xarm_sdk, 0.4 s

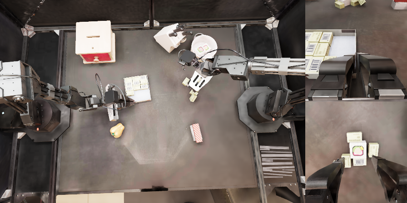R 128 -180 63, 8 16 -98, 77 -64 -4, 48. L 53 95 27, 10 -90 -43, -99 -11 1, 1. Camera -146 15 917, 22 -1 -98, -4 -100 0
right.set_servo_cartesian([127.6, -179.9, 63.2, -177.7, -9.7, 50.1])
right.set_gripper_position(692)
left.set_servo_cartesian([52.9, 95.2, 27.4, 178.7, -64.8, -82.4])
left.set_gripper_position(10)

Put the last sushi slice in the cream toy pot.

right.set_servo_cartesian([129.9, -176.6, 60.3, -178.1, -11.2, 50.1])
right.set_gripper_position(546)
left.set_servo_cartesian([52.9, 95.2, 27.5, 178.7, -64.8, -82.5])
left.set_gripper_position(0)
